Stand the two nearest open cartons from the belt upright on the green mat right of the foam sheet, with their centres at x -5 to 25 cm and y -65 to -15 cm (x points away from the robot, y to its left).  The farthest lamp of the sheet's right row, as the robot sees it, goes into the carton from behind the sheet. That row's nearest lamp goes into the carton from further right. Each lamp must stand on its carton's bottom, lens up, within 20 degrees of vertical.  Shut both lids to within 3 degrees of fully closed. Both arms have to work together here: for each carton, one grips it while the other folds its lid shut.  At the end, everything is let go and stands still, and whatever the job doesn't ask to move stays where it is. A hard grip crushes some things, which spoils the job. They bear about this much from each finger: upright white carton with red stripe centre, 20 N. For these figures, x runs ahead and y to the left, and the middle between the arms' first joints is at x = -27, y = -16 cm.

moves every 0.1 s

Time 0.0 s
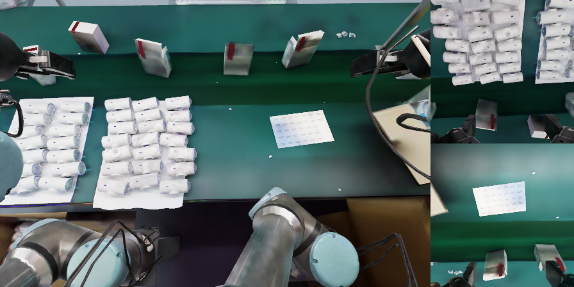C568 R585594327500588547400502497087 L416593323496588547400497497088

R491508505497503503466 L500507510497497498500
R481516510494506505466 L499513520494494496500
R469527517490511508466 L499522534491490492500
R460535522487514511490 L499527544488487490500
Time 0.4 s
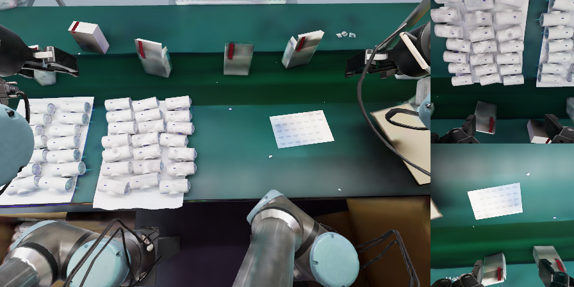C568 R581597329499590543400498502066 L416596327497590543400500493088

R448546528483518514480 L498536558485483487500
R438554533480521517495 L498543568482480485500
R430560537477523518500 L498549577479478483500
R424563540476525519500 L497553583478476482500
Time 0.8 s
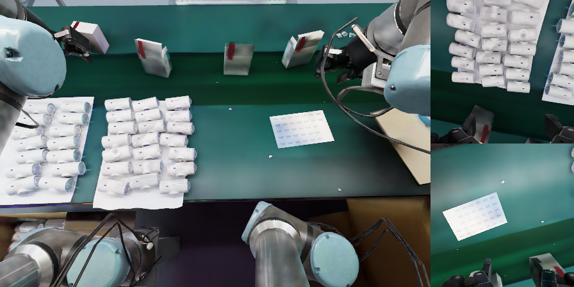C568 R567609336492595529403486519053 L416605342502595530403510477088

R421566541475526520500 L497556586477475481500
R420567542474527520500 L497558588476475481500
R419567542474527521500 L497558588476474480500
R419567543474527521500 L497558589475474480500
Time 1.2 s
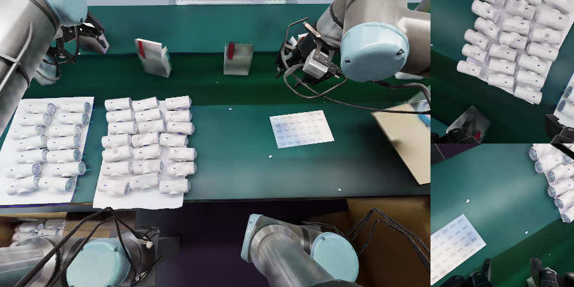C568 R548625346480597511413477544054 L415618363514598513413518455088

R419567543474527521500 L497558589475474480500
R419567543474527521500 L497558589475474480500
R419567543474527521500 L497558589476474481500
R419567543474527521500 L497558589476474481500
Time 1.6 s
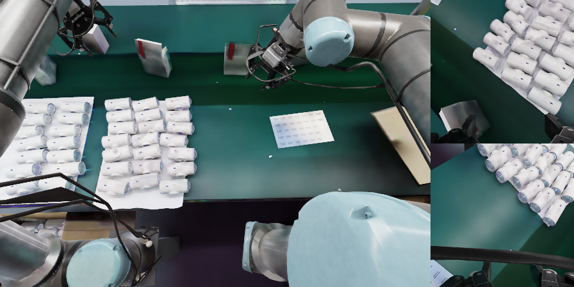C568 R529641356464593496430475567054 L414632384529596497428520434088

R419567543474527522500 L498558589476474481500
R419567543474527522500 L498558589475474480500
R419567543473527522500 L498560587475474480500
R419567543473526522500 L499562586475474480500
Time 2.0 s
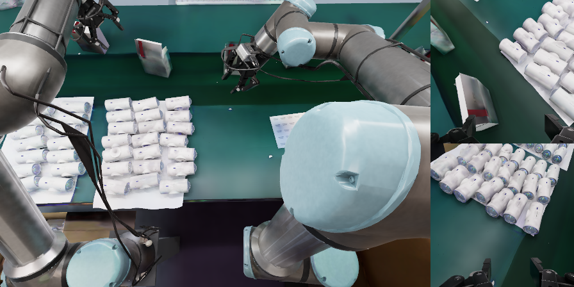C568 R509657366446583487451482585054 L413646406546588487447515416088

R423567536474525521500 L502567570475474481500
R428567530475525520500 L505570555476475481500
R441559519480521517500 L506564535480479484500
R454550510484517514500 L507555520484483487500
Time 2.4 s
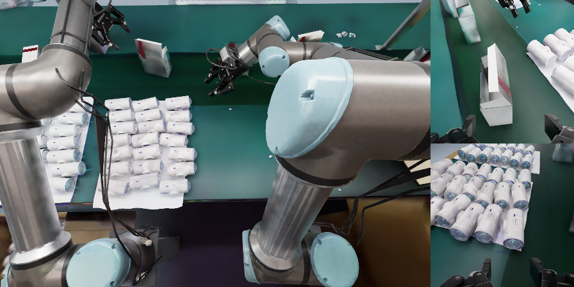C568 R492673373430570484472494596054 L414661420563576482467505406088

R470535504489511509500 L505539510490489492500
R482522501493507505500 L503524505494493495500
R490512500496503503500 L502513502497497497500
R495506499498502501500 L501507501
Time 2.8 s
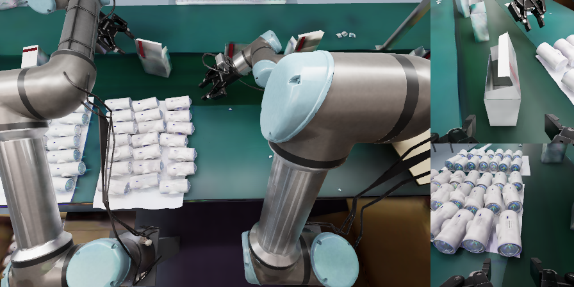C568 R487679374425565484479499598054 L415668422568571482474500403088

R497504499 L500504500
R499502499 L500502500
hold
hold
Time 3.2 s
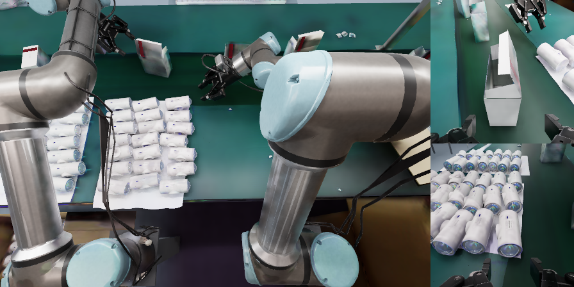C568 R486680374425565485480500598054 L415669422569570482475500403088

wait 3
R493503500 L506506500
R485505499 L513512500
R472510497500502500500 L524523500
R462514496 L533530500500501501500
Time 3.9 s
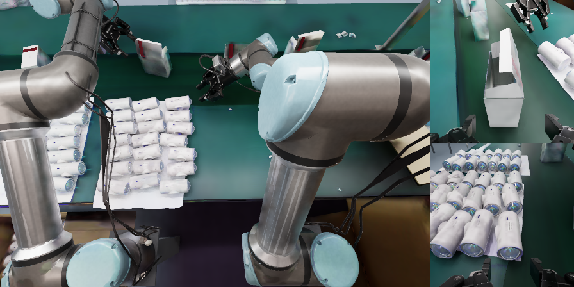C568 R483681373425565485480500598054 L418673422569570482474500403088

R458518495500503500500 L535531498
R457521495 L535531496
R465524496 L531528495
R473526497 L528525494
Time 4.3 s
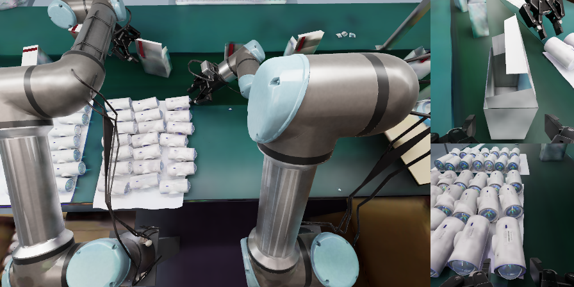C568 R473686372425565486482500598054 L426680422568571481474499403088

R483526498 L520517495500500500470
R490524499 L513510496500500500470
R495518499 L508504498500500500470
R497512499 L504501499
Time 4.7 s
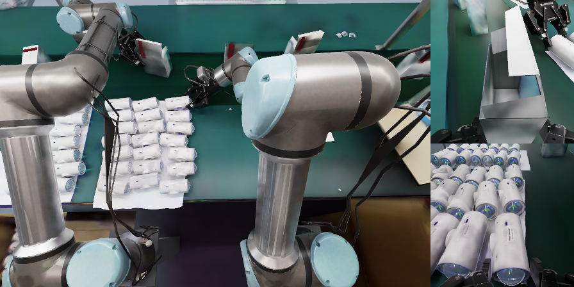C568 R470691372425565487482500598054 L429684421568571481474499404065

R499507500500501500484 L503499500500500500487
R499503500500501500484 L502499500
R500501500500501500484
hold
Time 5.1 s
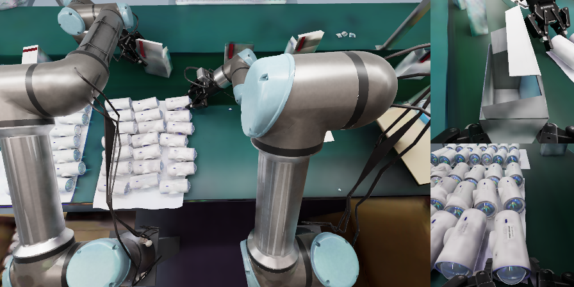C568 R470693372425565487483500599048 L430684421568571481474499404058

R500494500500500500489 L499489500
R500488500500500500489 L499480500
R504474500500500500489 L499464492
R508461501 L499449485
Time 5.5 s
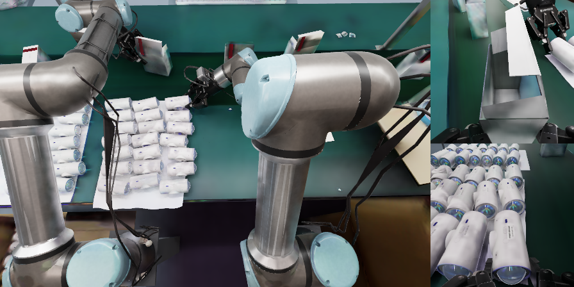C568 R470690371425565487483500599049 L430680420568571481474499404058

R515453503 L499448481
R522449505 L499452478
R523454505 L499466483
R522460505 L499479488
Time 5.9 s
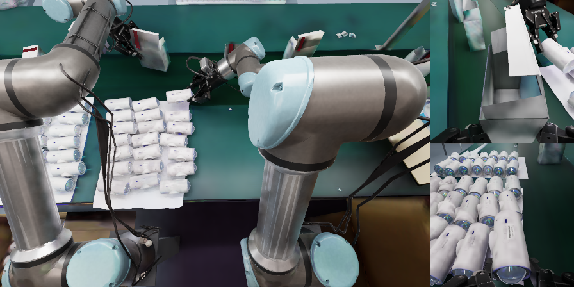C568 R474680372425565487483501599049 L430668416568571481474499404058

R516472504 L499489493
R511481503 L498495496
R506489503 L498498498
R504493502 L498500499
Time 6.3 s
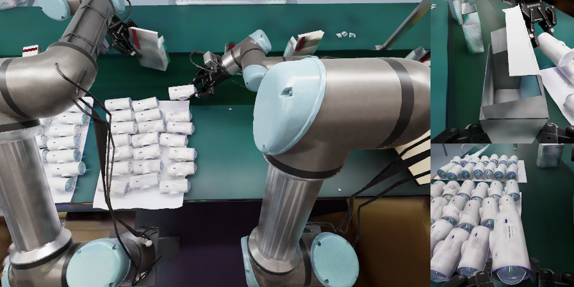C568 R477675372425565487483501599049 L430666414568571481474499404058

R502495502
R502496502
R501497502
R501498501
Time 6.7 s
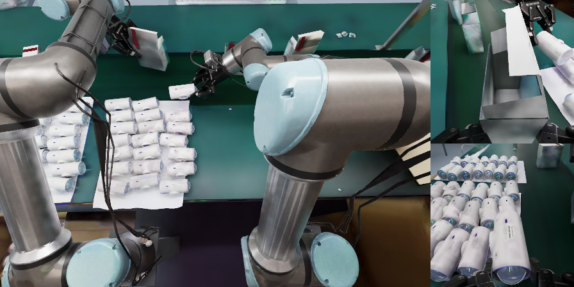C568 R477674373425565487483500599049 L430666414568571481474499403058

hold
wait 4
R507495501498502497490 L502500491
R515490501496504494490 L504499481500498500500
R532477503491510487490 L508498459500496500500
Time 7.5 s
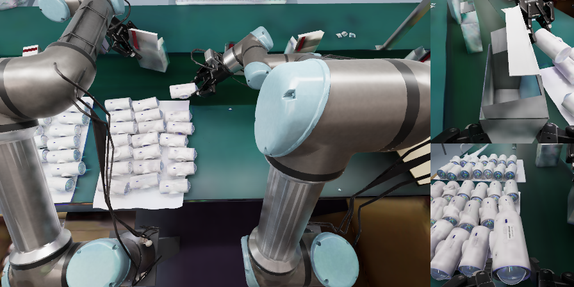C568 R479673373426566487485502599049 L430667413568571481474499403058

R548465506488515481490 L511494440501494500500
R560457503483521475490 L515493420501492500500
R569452500480525469490 L518493405501491500500
R567455494479526468490 L524493397501490500500
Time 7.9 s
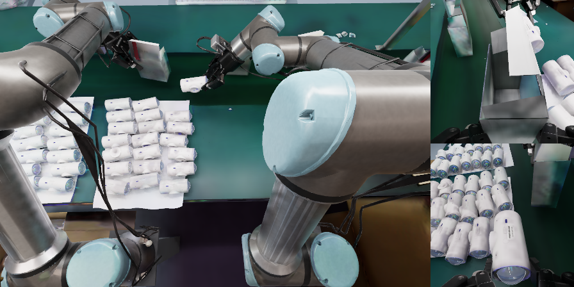C568 R492664374438578489501515599049 L433666396569571486480499402058

R563459488479526467490 L530494393500489499500
R555465484480525469490 L541496395500489499500
R549470481481523470490 L551497399500488499500
R544474479482522471490 L563499406500488500500
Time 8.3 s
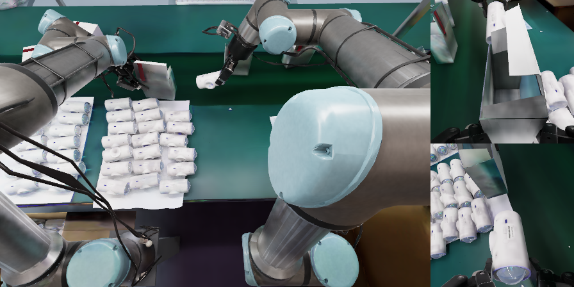C568 R506655371458590485527528592049 L443665372570571492489499401058

R540476477483522472490 L572500412500488500500
R538478476483522472490 L580502420500488500500
R536479475483522472490 L586503425500489500500
R535481474483521472490 L591504432500489499500
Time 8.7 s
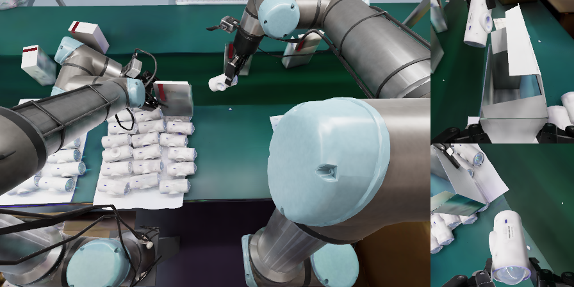C568 R515650366477595478550531581049 L462665353570571499499499400058

R534481473483521473490 L594504437500489499500
R533482472483521473490 L597505442501489499500
R533483471483521473490 L599505445501489499500
R533484471482521472490 L601505447501489499500
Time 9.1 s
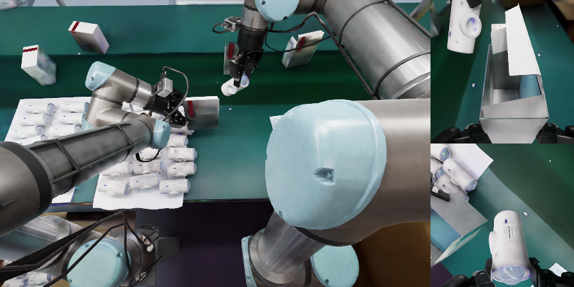C568 R524645359494594467570527566049 L486667339570571506508500400058

R533484471482521472490 L602505449500489499500
R532484471482521472490 L602505450500489499500
R532483471482521472490 L602505450500489499500
R532484469483521472490 L601513454500489499500
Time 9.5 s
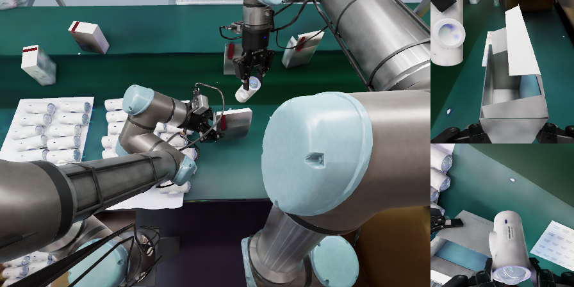C568 R532642352508588454586517548049 L511669328569571512517500401058

R533485467483521473490 L600520459500488499500
R530491464486518477490 L585531472500489499500
R527497462488515481490 L570541484500490499500
R523503460492510487490 L548541492500493499500
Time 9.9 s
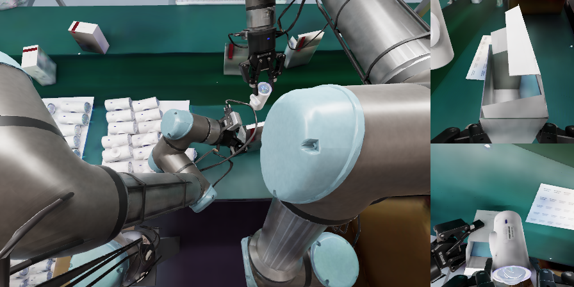C568 R539639344517579442594504533049 L532676322568571518526500403058

R519507457495506492490 L531537497500496499500
R517507453497503496490 L517526499
R516506449 L509517499
R516505446 L504509500
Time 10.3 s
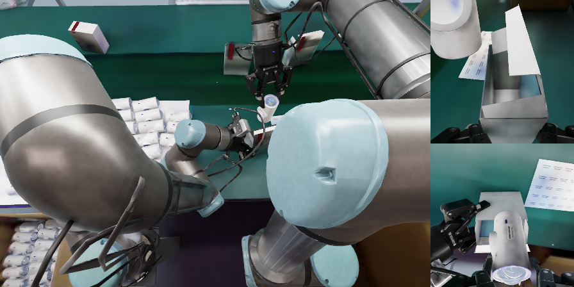C568 R544640334519577439596500529049 L537683321568571520529500404058

R516504444 L502504500
R515503448
R513502452
R508506471
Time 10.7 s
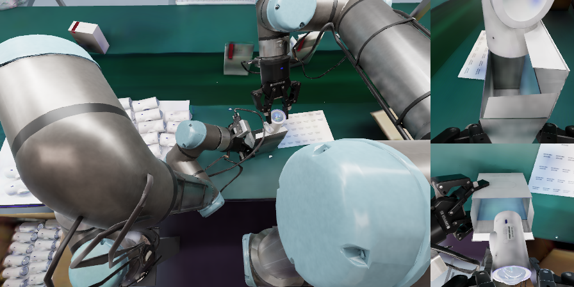C568 R548641321519576438596500529049 L538684321568571520529500404058

R503509488
R499513503
R497515513
R497513512
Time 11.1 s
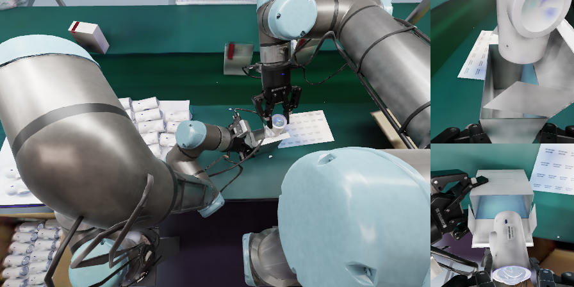C568 R548643320519576438596500529049 L538684321568571520529500404058

R497509510
R497506506
R498503503
R498502502
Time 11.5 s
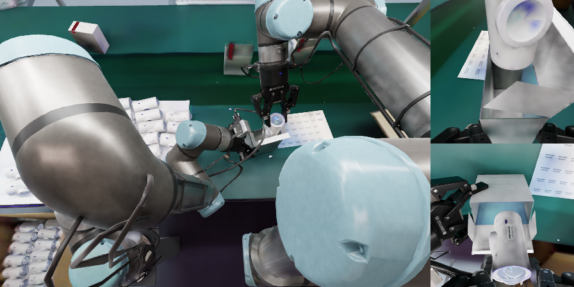C568 R548645322519576438596500529049 L538684321568571520529500404058

hold
hold
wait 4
R499504499
R498508499
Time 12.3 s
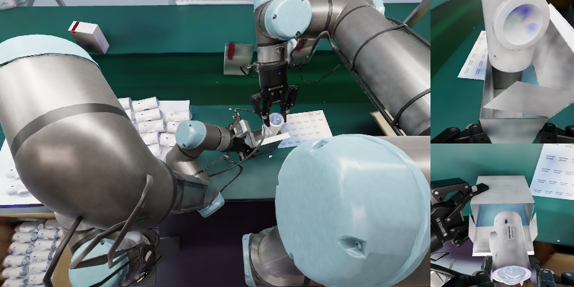C568 R547645322519576438596500529049 L538684321568571520529500404058

R498514499
R499519498
R499530499
R500539499
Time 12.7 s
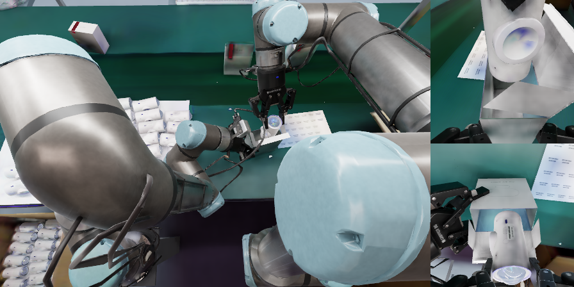C568 R547650322519577438596500529049 L538684321568571520529500404058

R500547499
R500553499
R500555498
R500555498
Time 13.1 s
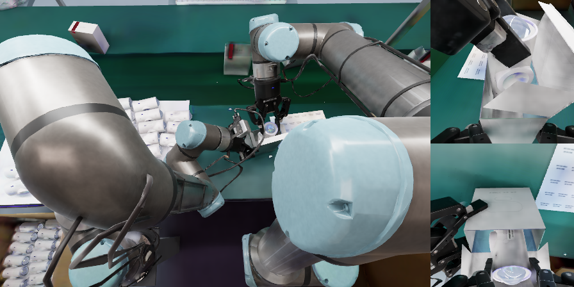C568 R547662322519577438596500529049 L538684321568571520529500404058

R500548498
R500540498
R500527499
R500517499
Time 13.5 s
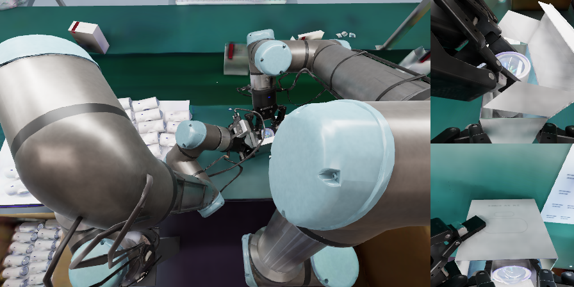C568 R547672322519577438596500529049 L538684321568571520529500404058

R500509499
R500505499
R500502499
hold
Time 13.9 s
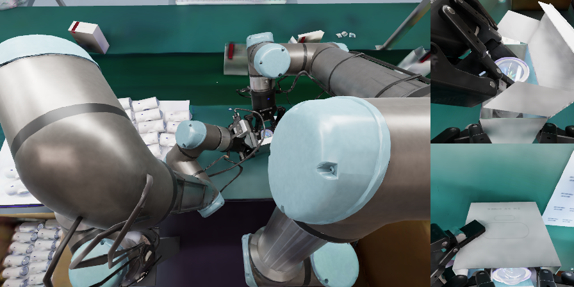C568 R547673322519576438596500529049 L538684321568571520529500404058

hold
hold
hold
R500499500501500500514
R500499500501500500506
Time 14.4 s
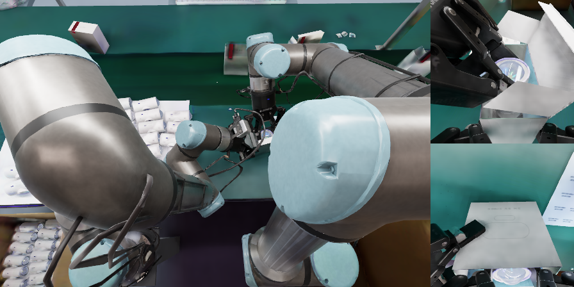C568 R547673322519576438596500529049 L538684321568571520529500404058

R499492503501500500506
R498484507501500500506
R499465510504500501469
R499448512508500502468
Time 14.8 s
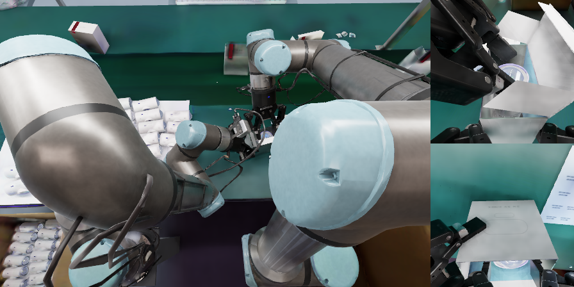C568 R546670323519577439596500529054 L538684321568571520529500404058

R503431506515500504469
R506419499521500506490
R514433473525500508483
R519450449527500508500
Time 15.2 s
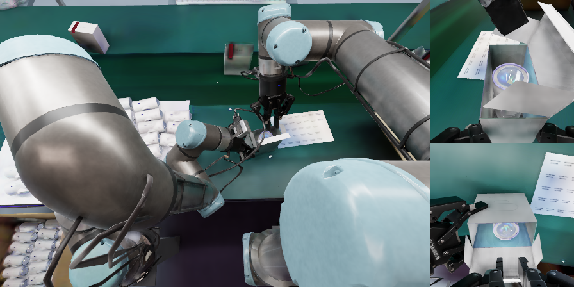C568 R548653322515586452596500529023 L538684321568571520529500404058

R520481442524500507500
R518505443520500506500
R513522459514500504500
R508530474508500502500
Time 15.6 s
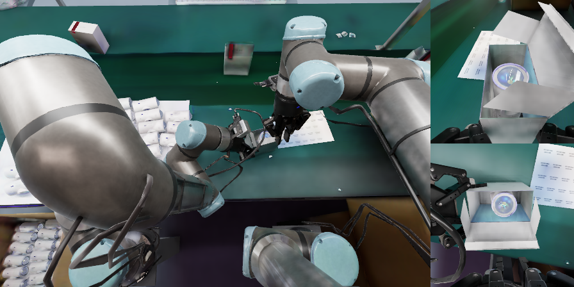C568 R552651309510594468596500529023 L538684321568571520529500404058

R504525486505500501500
R502518493
R501510497
R501505499
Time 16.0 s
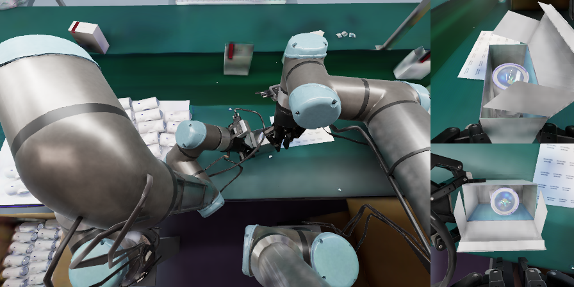C568 R553656307509595470596500529023 L538684321568571520529500404058

R501502500
hold
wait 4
R498500507
R496500515
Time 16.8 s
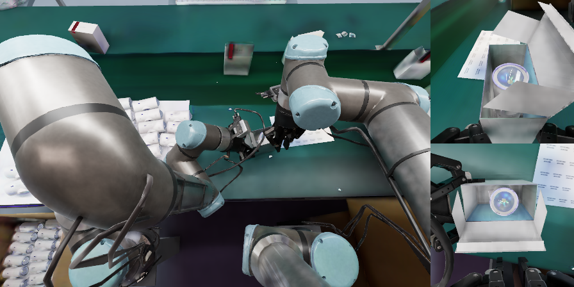C568 R553656307509595471596500529023 L538684321568571520529500404058

R492500528
R489500539
R487505544
R486510547
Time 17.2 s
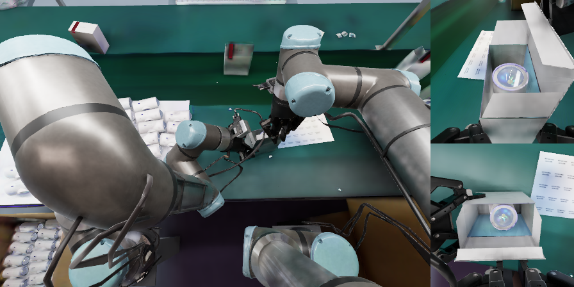C568 R551657315509595471596500529023 L538684321568571520529500404058

R487518543
R488524538
R491527529
R493527521
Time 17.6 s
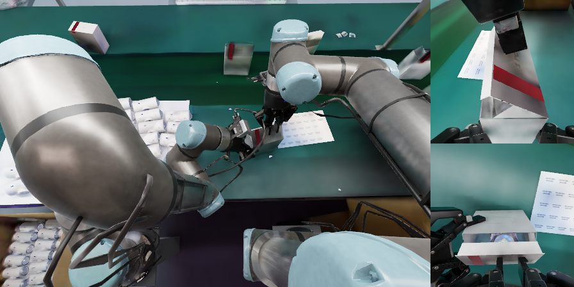C568 R548662324509595471596500529023 L538684321568571520529500404058

R495523513
R497518507
R498513503
R498508501
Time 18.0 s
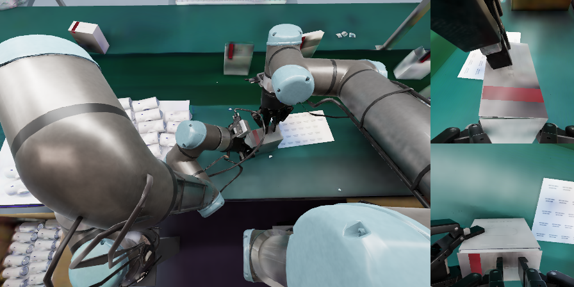C568 R547666327509595471596500529023 L538684321568571520529500404058

R499505500
R499503500
hold
hold
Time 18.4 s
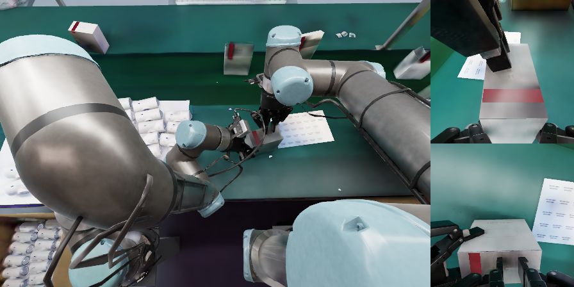C568 R547667327509595471596500529023 L538684321568571520529500404058

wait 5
R500501500
hold
hold
hold
hold
L500500500500500500529
L500500500500500500529
L494493498500500500529
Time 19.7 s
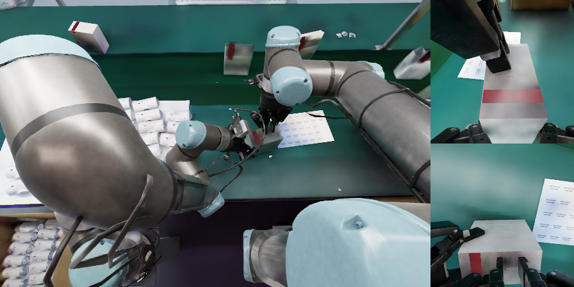C568 R547667327509595471596500529023 L538683321568571520529500404066

L487487496500500500529
R500491500502496503500 L472473496500500501513
R500482500504493506500 L458461496
R495468494508486513530 L447459517500502501500
